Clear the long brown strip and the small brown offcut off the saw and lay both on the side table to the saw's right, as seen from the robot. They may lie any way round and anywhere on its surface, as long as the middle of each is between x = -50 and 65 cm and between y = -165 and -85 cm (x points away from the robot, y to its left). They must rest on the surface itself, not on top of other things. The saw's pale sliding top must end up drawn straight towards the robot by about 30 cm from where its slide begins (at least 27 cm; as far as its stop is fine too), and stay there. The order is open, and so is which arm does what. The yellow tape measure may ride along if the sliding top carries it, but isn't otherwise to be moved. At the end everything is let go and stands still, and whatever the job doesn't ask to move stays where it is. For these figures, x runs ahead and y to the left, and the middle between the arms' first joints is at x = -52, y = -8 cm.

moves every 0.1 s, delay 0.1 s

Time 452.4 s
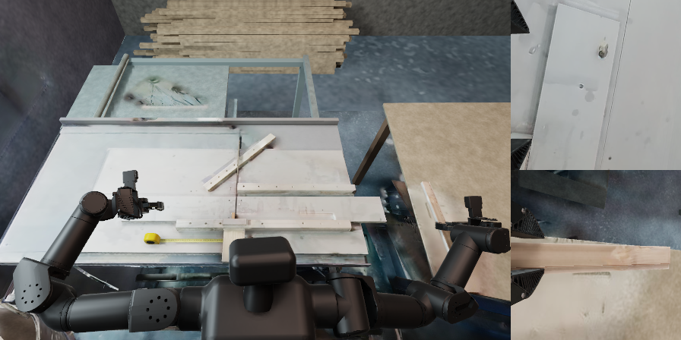C555 R698775370503587550600499495037e624718292 L388757379493594534598500520109e368690285

R515531494500512501490
R508530498500510501490
R504527500501508500490
R501519501501505500490
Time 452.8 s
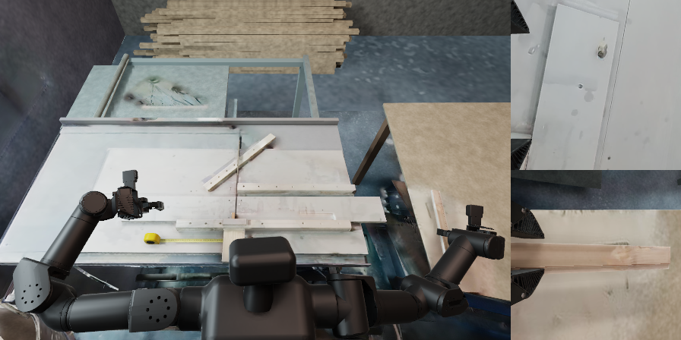C555 R702788368510587549598499481037e622720296 L388757379493594534598500520109e368690285

R500513500
R501509501
R501510501
R500506501
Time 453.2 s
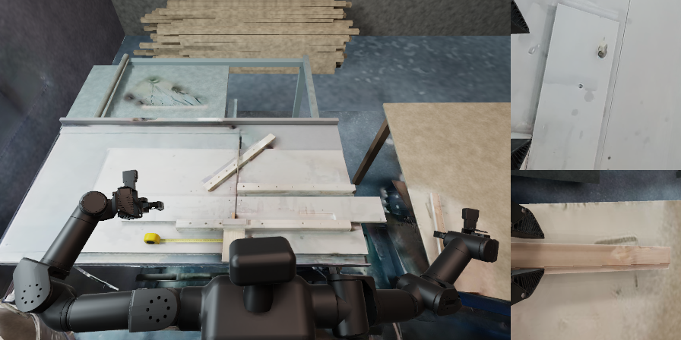C555 R702793368510587549598500479037e621722297 L388757379493594534598500520109e368690285

hold
hold
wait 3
R501499500500500500520
R501499500500500500520
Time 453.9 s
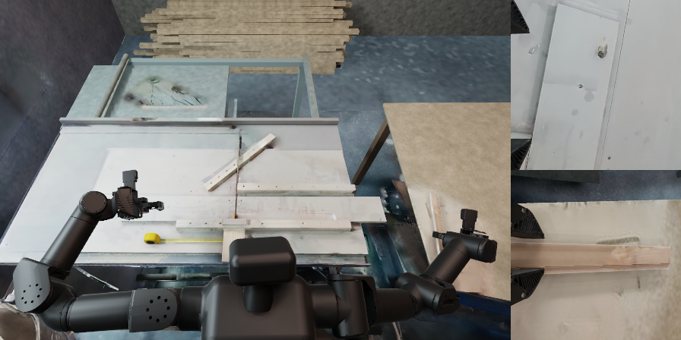C555 R702793369510587549598500479037e621722297 L388757379493594534598500520109e368690285

R501500499500500500518
R499501499500500500509
R499502499
hold
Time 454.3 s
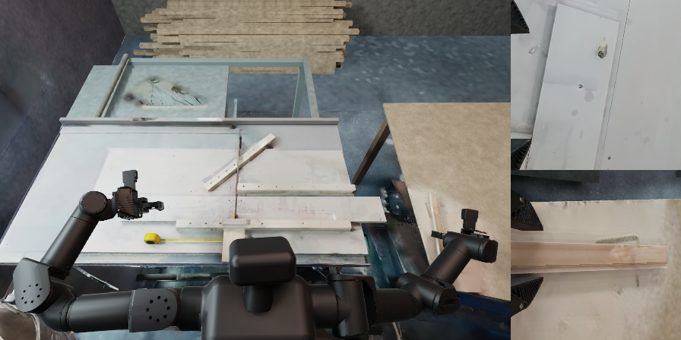C555 R702793368511587549598500479055e621722297 L388757379493594534598500520109e368690285

hold
hold
R500488500
R500476500
R497459503498490498500
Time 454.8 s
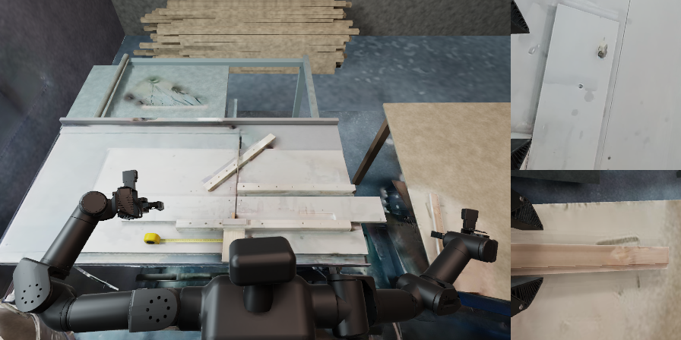C555 R702789368510587549598500479056e622721296 L388757379493594534598500520109e368690285

R492451504496481497500
R481455507495477495500
R469463510494476495500
R453476514494475496494
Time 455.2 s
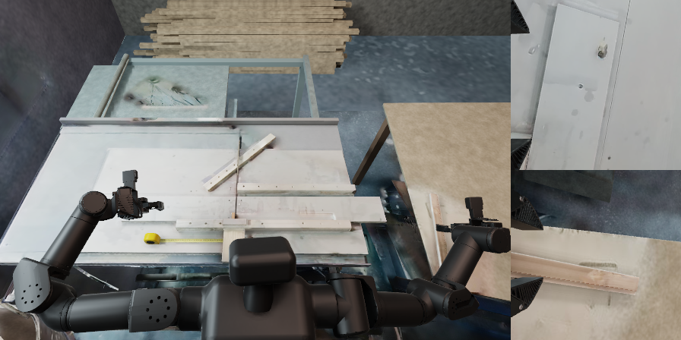C555 R693772372500589545600496509056e625716291 L388757379493594534598500520109e368690285

R446482518494475495494
R439488520494475495491
R437489520494475496494
R437488520494475496492
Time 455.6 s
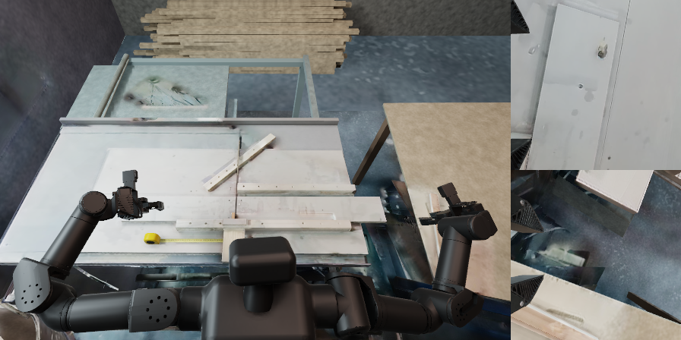C555 R670766379491593537590492543048e626715287 L388757379493594534598500520109e368690285

R438487521494475496495
R438488521494475496493
R439487521495475496495
R439488519495474496492
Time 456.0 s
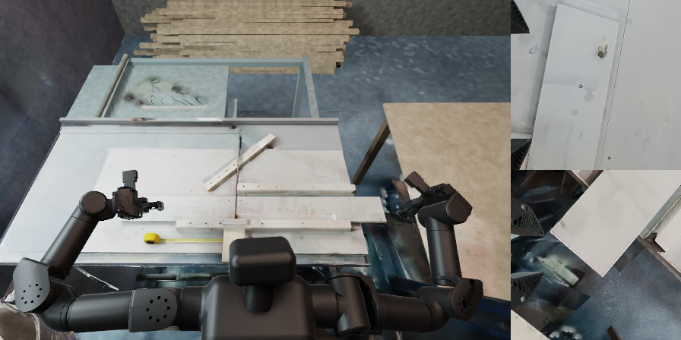C555 R645761386485596525569492571041e627709290 L388757379493594534598500520109e368690285

R439488517494474496494e506465518
R439489515494475495492e502474522
R442488513495476494495
R436490513496475496493
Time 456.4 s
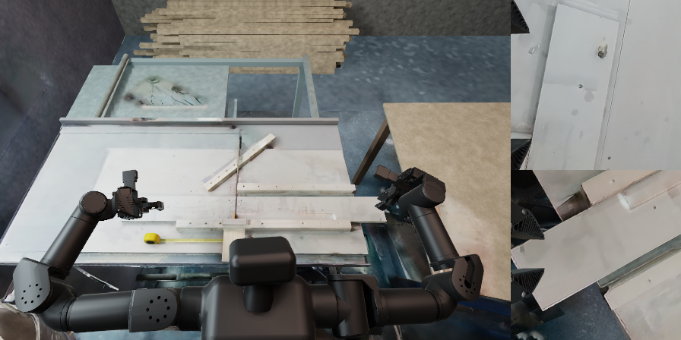C555 R621758391485598511540496591033e627703298 L388757379493594534598500520109e368690285

R433490514496474497495
R433490512498474497494
R431491511500475497500e488505529
R430493507502476496500e489501525
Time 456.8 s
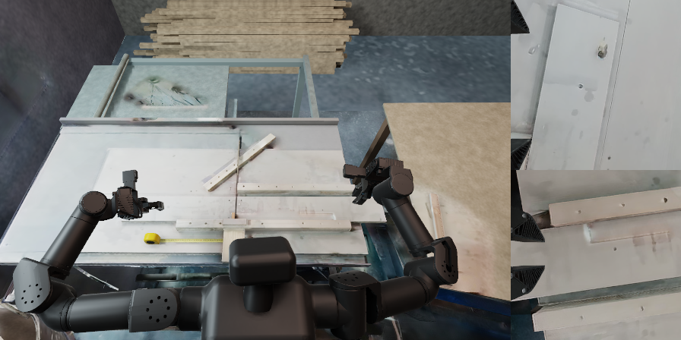C555 R595755394488599502506499600027e622709310 L388757379493594534598500520109e368690285

R430494504504475495500
R429496501504475495500
R429498499504476495500
R430498497504476495500
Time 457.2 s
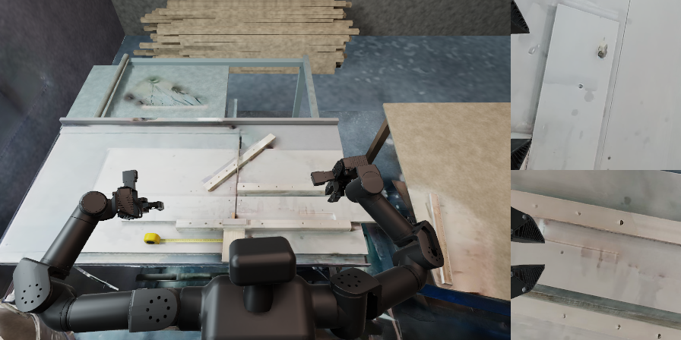C555 R567754395494600504472494596026e616710320 L388757379493594534598500520109e368690285

R429499495504476495500
R430500493504477495500
R430501491504477496500
R431501490504476496500
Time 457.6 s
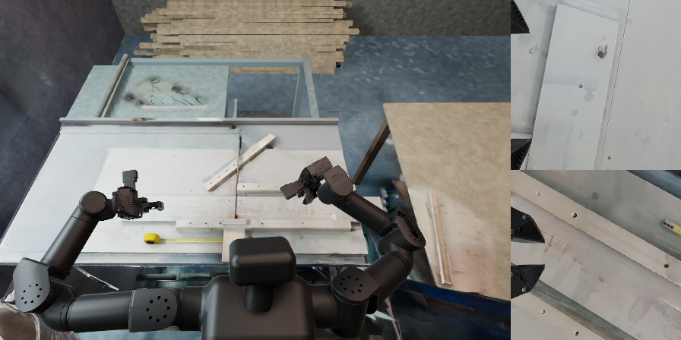C555 R539754392498600509443491582026e606710332 L388757379493594534598500520109e368690285

R431502489504476495500e466494533
R431502489504476495500e462491533
R431502490505476495500
R432503491505476495500
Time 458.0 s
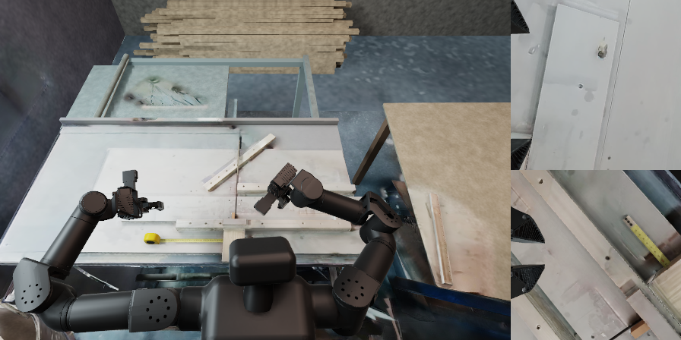C555 R512755387500599515419492558026e591709344 L388757379493594534598500520109e368690285

R431503490504476495500
R432504491504477495500e449481525
R433506491504477495500e448476522
R449516496505477494500
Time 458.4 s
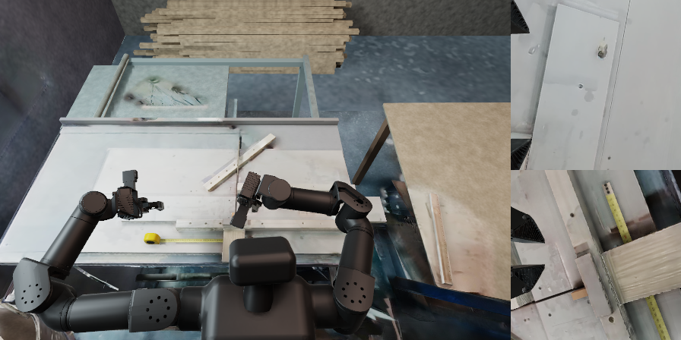C555 R484757382500598520404495527026e572706352 L388757379493594534598500520109e368690285

R461527500504478495500
R480531503503484496500
R492527504502488497500e490490503
R499516502501494498500e497488502
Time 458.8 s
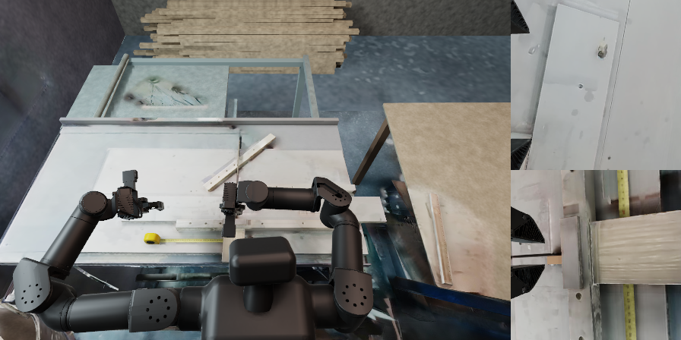C555 R473768382498597525400498501026e561703355 L388757379493594534598500520109e368690285

R503504502
hold
hold
hold
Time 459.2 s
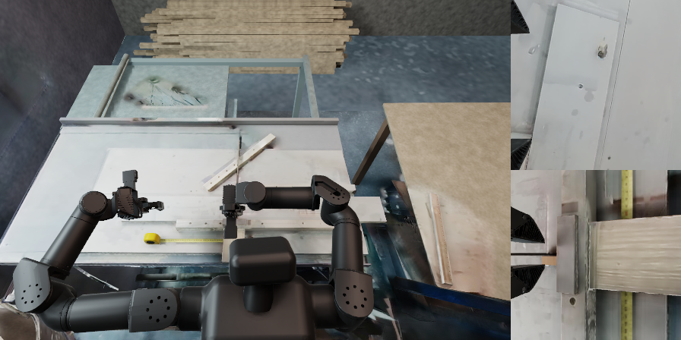C555 R474769382500597526400500500026e561701355 L388757379493594534598500520109e368690285

R498508502
R497516504
R499522505
R500523505
R501518504
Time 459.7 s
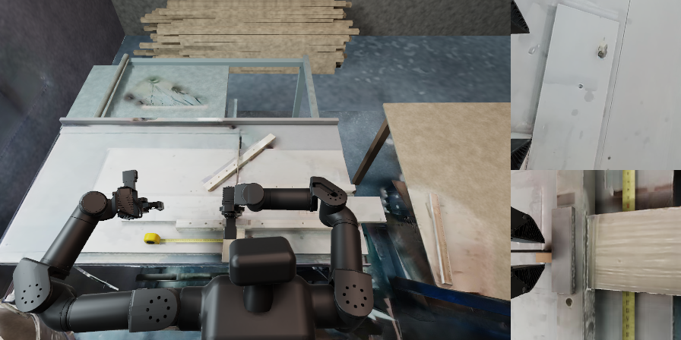C555 R473776384499597526400499500026e559703355 L388757379493594534598500520109e368690285

R500514502
R500511502
R500511502
R501507502500500499474
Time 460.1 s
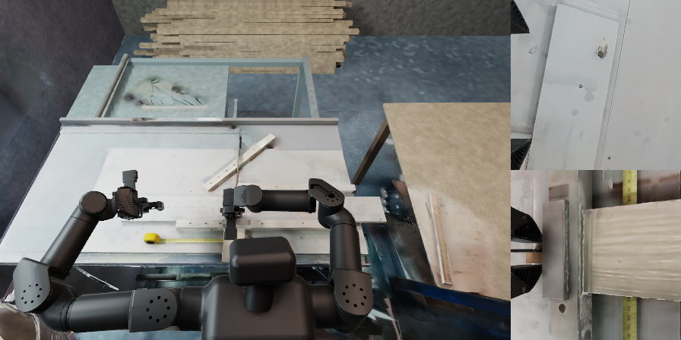C555 R473781386500597526400500500026e559705354 L388757379493594534598500520109e368690285

R500503500500500499474
R500501500500500500482
R501500500500500500488
R501500500500500500488
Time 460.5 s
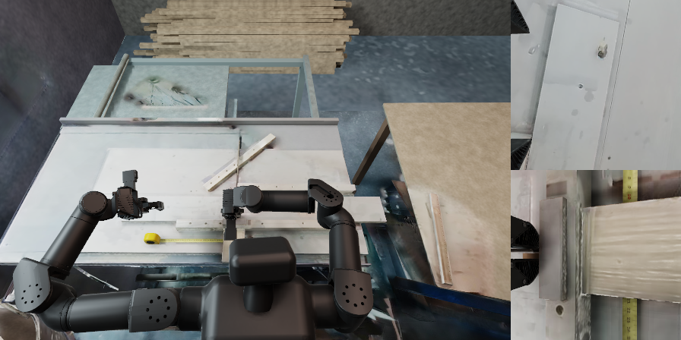C555 R473781386500597526400500500012e559705354 L388757379493594534598500520109e368690285

R500500500500500500488
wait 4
R500487500
R501475500
R515466501501505500490
R529460502502509500490
R550475501502510500490
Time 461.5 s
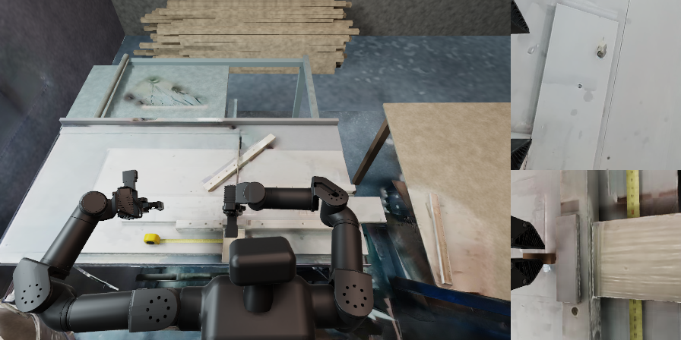C555 R479770386502596527400501507012e566702354 L388757379493594534598500520109e368690285

R565489499501510500490
R574495500501511500490
R573495499501511500490e560489476
R573495499501511499490e557487471
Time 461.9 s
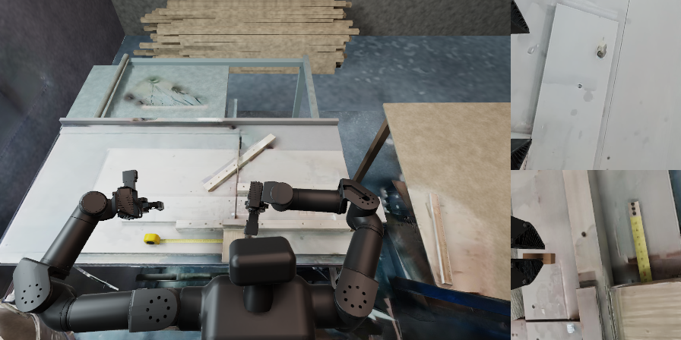C555 R506767386506596527402501521012e587699347 L388757379493594534598500520109e368690285

R573494499502510499490
R573495499502511499490
R573495499501511499490
R573495499501511500490
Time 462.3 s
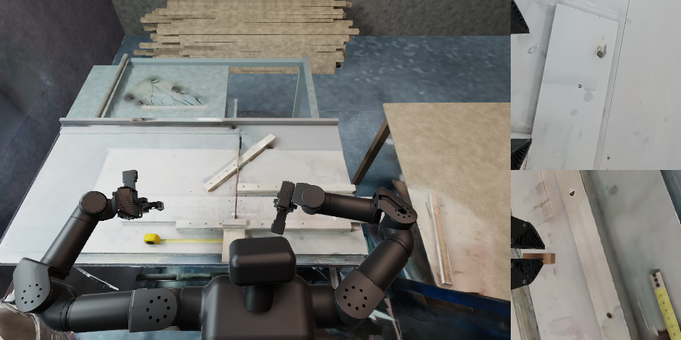C555 R535765387512595528406502535012e608695333 L388757379493594534598500520109e368690285

R573495499502511500490
R573495496502511500490
R573495495502510500490
R573496494502511499490
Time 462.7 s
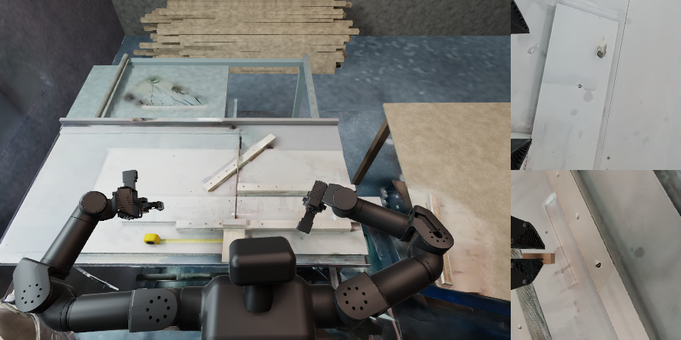C555 R564764386516595528412501548012e622692315 L388757379493594534598500520108e368690285

R574496493501512499490
R574497490501512500490
R574497488502512500490
R573499486502512499490
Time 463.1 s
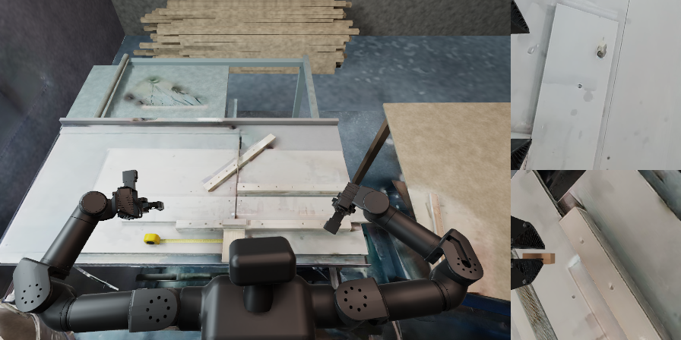C555 R593763383521594527420501561012e629690296 L388757379493594534598500520108e368690285

R573499485502512499490
R572500481501512499490
R572500479501512499490
R571501477501513499490e499485472
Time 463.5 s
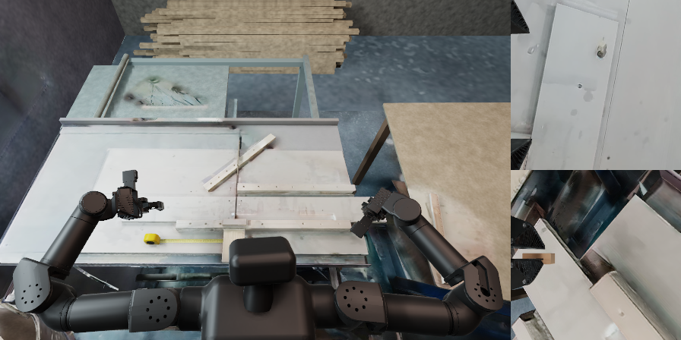C555 R622763377527593525431501572012e631687281 L388757379493594534598500520108e368690285

R571502475501513498490e498482476
R570506469499512498490
R569507467500512498490
R568505466501513498490
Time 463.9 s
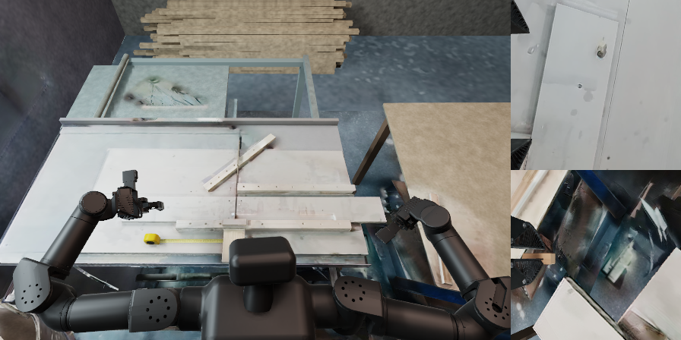C555 R650764367532592522444500583012e630683272 L388757379493594534598500520108e368690285

R566506464500513498490
R566507463500512499490
R565507463500512499490e498490497
R566507462500513498490e499491502
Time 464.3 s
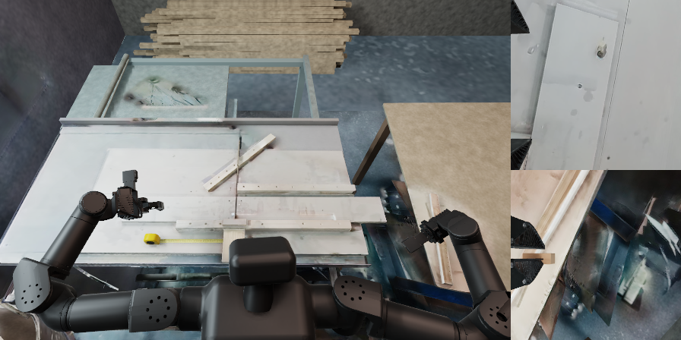C555 R676767354537591517458500591012e630681268 L388757379493594534598500520108e368690285

R565507461500512498490
R565508462500512498490
R564508463500512498490
R553515469500511499490
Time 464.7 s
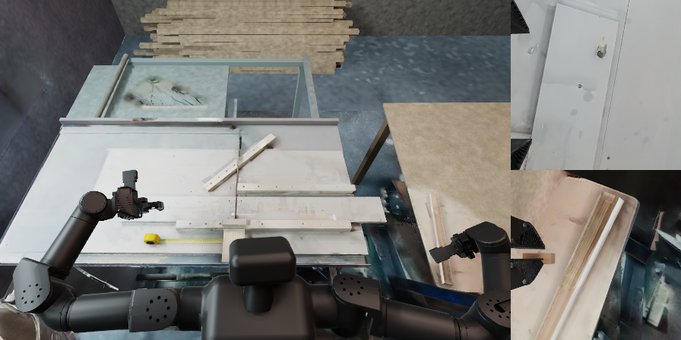C555 R702769341542590511473500596012e630681272 L388757379493594534598500520108e368690285

R544521473500510499490
R529529482500509499490
R520532487499508499490
R510534493500507499490
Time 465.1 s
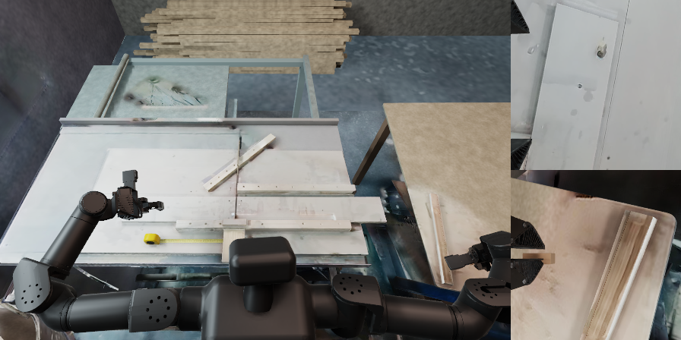C555 R716779334544590506486500599012e631686280 L388757379493594534598500520108e368690285

R506532495500506499490
R502525496499503500490
R501517498
R501512499
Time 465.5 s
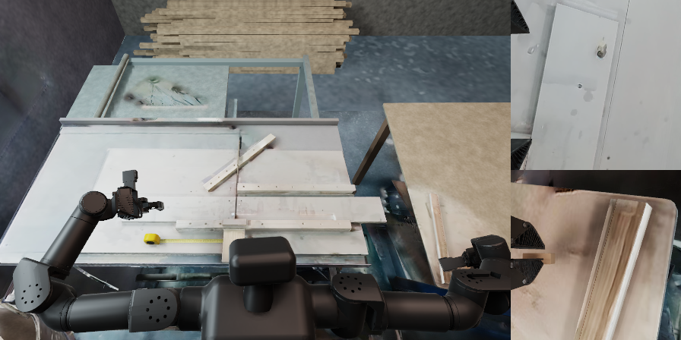C555 R717789333545589504491500600012e631691285 L388757379493594534598500520108e368690285

R501512499
R500508500
R500504500
R499503500
